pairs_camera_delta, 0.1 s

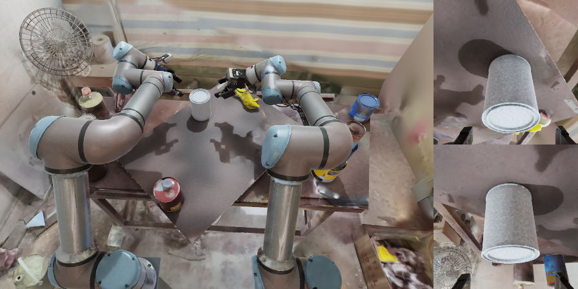R 1 -258 1192, -82 19 54, -19 80 -56, 87. L -161 -261 1191, 68 32 66, -16 -81 56, 87. Camera 1061, 3 -57 -82

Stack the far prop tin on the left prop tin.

R: position x=-13 y=+12 z=+19 rotation rx=-0.1 ry=+0.1 rz=+0.0 grip=+1 | L: position x=+10 y=+12 z=+19 rotation rx=-0.2 ry=+0.0 rz=+0.0 grip=+1
